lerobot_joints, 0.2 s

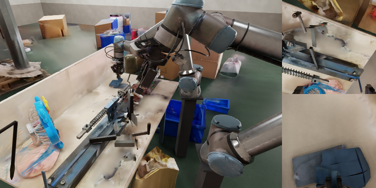R joints 66 -72 109 -131 -89 -275, 571 -412 84, 7 -2 -100, 94 -32 8, 9. L joints 71 -126 112 -103 -82 -16, 376 361 415, 47 -1 -88, 0 100 -1, 87. Camera 350 918 717, 2 -86 -51, -100 -3 1
{"right_j1.pos": 65.8, "right_j2.pos": -72.5, "right_j3.pos": 108.6, "right_j4.pos": -130.7, "right_j5.pos": -89.0, "right_j6.pos": -274.7, "right_grip.pos": 10, "left_j1.pos": 71.5, "left_j2.pos": -126.1, "left_j3.pos": 112.2, "left_j4.pos": -102.7, "left_j5.pos": -81.8, "left_j6.pos": -16.3, "left_grip.pos": 100}

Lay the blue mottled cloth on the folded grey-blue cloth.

{"right_j1.pos": 66.3, "right_j2.pos": -68.7, "right_j3.pos": 105.3, "right_j4.pos": -128.5, "right_j5.pos": -89.2, "right_j6.pos": -274.3, "right_grip.pos": 0, "left_j1.pos": 71.5, "left_j2.pos": -126.1, "left_j3.pos": 112.2, "left_j4.pos": -102.7, "left_j5.pos": -81.8, "left_j6.pos": -16.3, "left_grip.pos": 100}
